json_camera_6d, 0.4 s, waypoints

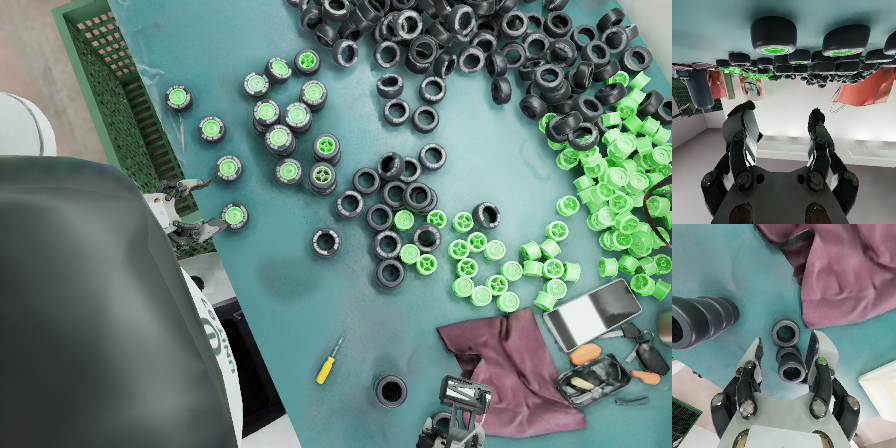R 180 329 924, 9 -14 99, 97 25 -6, 61. L -202 -33 952, 87 -24 44, -35 -92 19, 67. Camera 1029, 0 -20 -98
{"right": {"position": [0.180, 0.329, 0.924], "rotation": [0.240, -0.958, -0.160, 0.966, 0.251, -0.056], "gripper": 0.061}, "left": {"position": [-0.202, -0.033, 0.952], "rotation": [-0.360, 0.313, 0.879, -0.346, -0.920, 0.185], "gripper": 0.067}}

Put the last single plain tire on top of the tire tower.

{"right": {"position": [0.181, 0.338, 0.961], "rotation": [0.241, -0.957, -0.160, 0.966, 0.252, -0.053], "gripper": 0.062}, "left": {"position": [-0.201, -0.033, 0.952], "rotation": [-0.360, 0.313, 0.879, -0.347, -0.920, 0.185], "gripper": 0.067}}
